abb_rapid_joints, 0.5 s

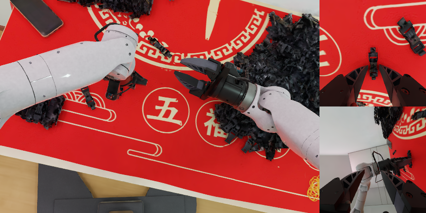R joints -45 -25 1 -79 143 44 48, 421 -152 191, 39 92 7, -21 16 -96, 48. L joints 22 -77 6 -70 45 -42 -58, 454 -1 15, 11 -4 -99, 31 95 -1, 40. Camera 148 -4 846, 27 -13 -96, -2 -99 13
T_ROB_R: MoveAbsJ [-44.5,-25.4,0.9,-79.4,142.6,43.7,48.1], vmax, fine, tool0;
T_ROB_R: g_MoveTo 47.6;
T_ROB_L: MoveAbsJ [22.3,-76.6,5.7,-69.5,44.8,-42.1,-58.4], vmax, fine, tool0;
T_ROB_L: g_MoveTo 40.4;

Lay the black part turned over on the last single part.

T_ROB_R: g_MoveTo 48.0;
T_ROB_L: MoveAbsJ [20.3,-75.7,4.9,-71.8,41.6,-42.5,-61.3], vmax, fine, tool0;
T_ROB_L: g_MoveTo 43.7;
